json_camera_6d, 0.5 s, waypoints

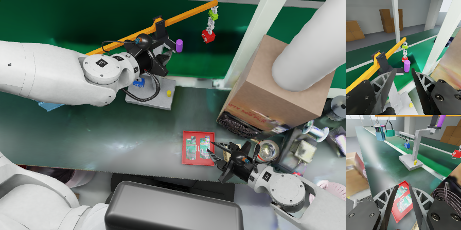R 126 106 750, -65 -37 66, 64 -74 21, 30. L -22 -205 680, 55 -50 66, 77 62 -17, 41. Camera 907, 0 -28 -96
{"right": {"position": [0.126, 0.106, 0.750], "rotation": [-0.409, -0.564, -0.717, 0.640, -0.738, 0.215], "gripper": 0.030}, "left": {"position": [-0.022, -0.205, 0.680], "rotation": [0.322, -0.606, -0.728, 0.770, 0.615, -0.171], "gripper": 0.041}}

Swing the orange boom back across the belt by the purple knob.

{"right": {"position": [0.126, 0.106, 0.750], "rotation": [-0.409, -0.564, -0.717, 0.640, -0.737, 0.215], "gripper": 0.030}, "left": {"position": [-0.003, -0.204, 0.697], "rotation": [0.315, -0.616, -0.722, 0.774, 0.607, -0.181], "gripper": 0.041}}
